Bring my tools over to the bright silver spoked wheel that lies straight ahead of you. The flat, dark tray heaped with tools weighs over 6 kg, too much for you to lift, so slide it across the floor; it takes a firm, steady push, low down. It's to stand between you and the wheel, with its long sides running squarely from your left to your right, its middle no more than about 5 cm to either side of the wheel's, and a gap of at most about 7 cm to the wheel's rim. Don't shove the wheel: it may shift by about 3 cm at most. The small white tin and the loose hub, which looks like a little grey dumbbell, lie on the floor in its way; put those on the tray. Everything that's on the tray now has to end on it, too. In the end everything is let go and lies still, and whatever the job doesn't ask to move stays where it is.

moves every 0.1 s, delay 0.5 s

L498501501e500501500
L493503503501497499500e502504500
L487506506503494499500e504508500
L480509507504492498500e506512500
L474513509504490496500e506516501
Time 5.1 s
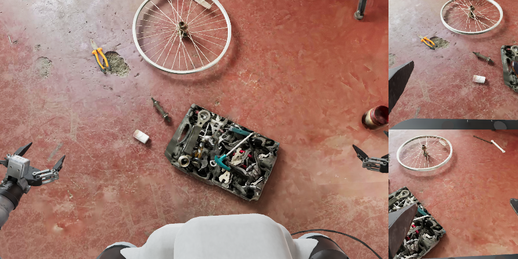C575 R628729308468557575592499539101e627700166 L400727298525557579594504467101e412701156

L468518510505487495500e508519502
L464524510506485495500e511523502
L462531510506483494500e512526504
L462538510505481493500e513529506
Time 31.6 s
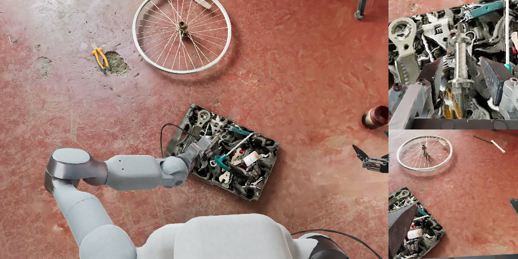C575 R628729308468557575592499539101e627700166 L519832324545574550574500433041e411722277

L425484471500504500500e459459447
L428480463499504500500e465457442
L435478456499504500500e472457439
L443477452499504501500e480459439
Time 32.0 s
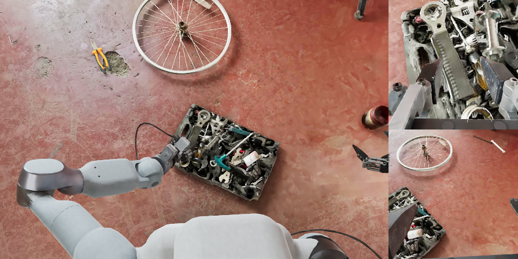C575 R628729308468557575592499539101e627700166 L496830323546573551573502431041e397713266

L453478451498504501500e488462442
L464479454498504500500e494467448
L473482460499503500500e499473457
L482487469499502500500e501480469
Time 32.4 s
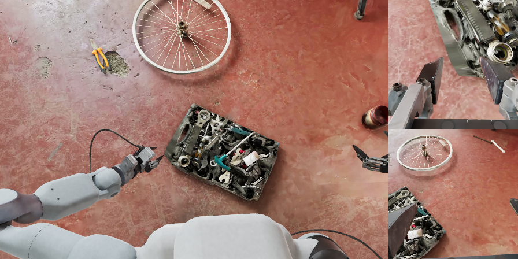C575 R628729308468557575592499539101e627700166 L465822310549573548568502427041e382696244

L492492480e501489481
L498497492e501497492
L501499498
hold
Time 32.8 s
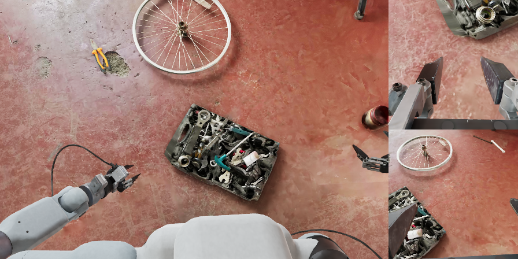C575 R628729308468557575592499539101e627700166 L446813291551574543564501423041e377682221

L501500498
L501501498
hold
hold
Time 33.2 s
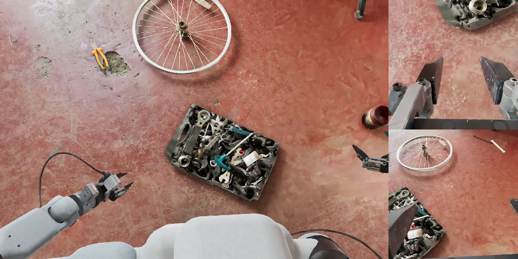C575 R628729308468557575592499539101e627700166 L442811285551575542563501422041e377677213

R501501501e500501500
R505505503502502502500e498504500
R512511506503504504500e496508500
R518519507504506506500e495512500
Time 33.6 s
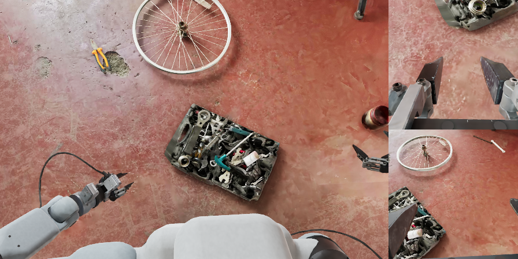C575 R628729308468557575592499539101e627700166 L442811284552575542563501422041e377677213

R522526508506508508500e493516500
R524535508506509510500e491519501
R525544509506511511500e491522503
R525552509506513512500e490525504
R521562507506514513500e488527505
R516571505505514513500e488528507
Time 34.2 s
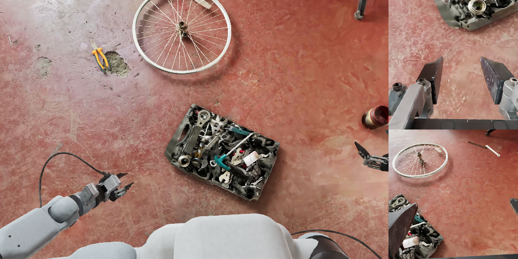C575 R632734311470551580594503534101e625704166 L443811284552575542563501422041e377677213

R509579502503515513500e487529508
R501584500502515512500e486529510
R490588498501514511500e486529512
R481589496500514511500e486529514
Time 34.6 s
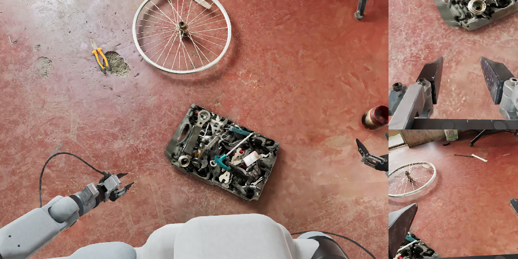C575 R642752316477538590597514519101e621713167 L443811284552575542562501422041e377677213

R472587494499513510500e486528515
R464583492497511509500e486527516
R459577491497509508500e487525516
R457568491497507506500e488523517
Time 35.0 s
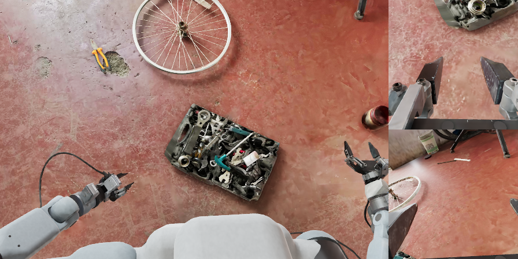C575 R645783317491529595595530500101e616725171 L443811284552575542562501422041e377677213

R457560490496506505500e488520516
R459550490497505504500e489517514
R463541491497504503500e491514513
R470532492497503502500e493511511
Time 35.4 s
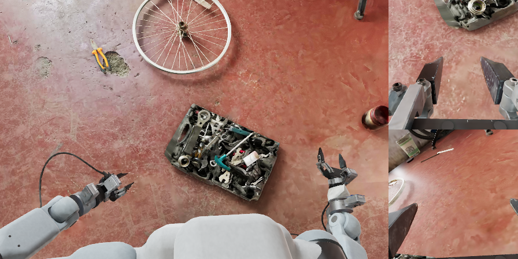C575 R633816315505530595589542482101e610736176 L443811284552575542562501422041e377677213

R478521494e495508508
R487513496e497505505
R495506498e499502502
R499502500
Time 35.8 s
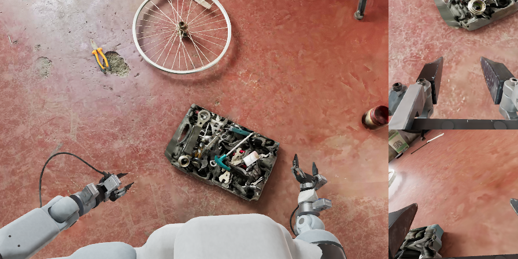C575 R617839311511534593584546473101e606743182 L443811284552575542562501422041e377677213

hold
hold
hold
hold
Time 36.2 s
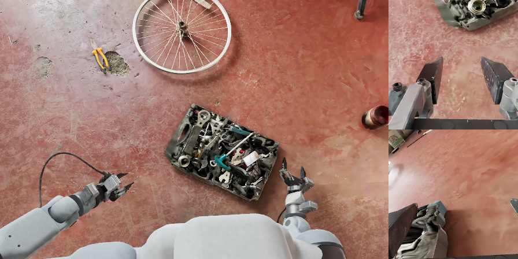C575 R609846309512536593583547471101e604746185 L443811284552575542562501422041e377677213

R496506500499500500460
R492510500497499500460
R487513500496497501460
R486514501497496501460e491506503
R488514502497497500460e489507503
R492513500497498500469
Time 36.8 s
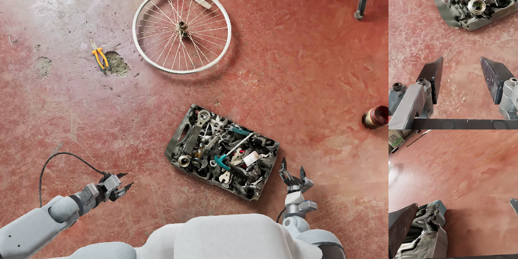C575 R609847309513536592583547470096e604747186 L443811284552575542562501422041e377677213

R493509501498498500485
R495506500499499500495
R496505500499499500500
R495506500
